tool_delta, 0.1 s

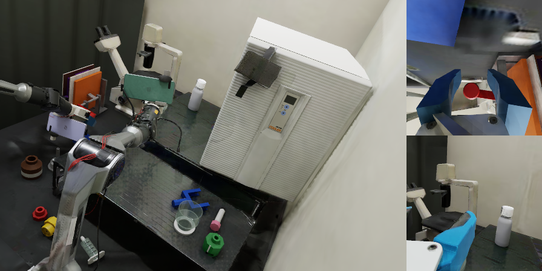R -38 440 986, -2 -9 100, 100 -5 1, 65. L -299 717 1070, 23 66 71, -95 -1 32, 40. Camera 786, 15 51 85, 96 -29 0

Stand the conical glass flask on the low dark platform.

R500500500500500500499 L490497493502497498501
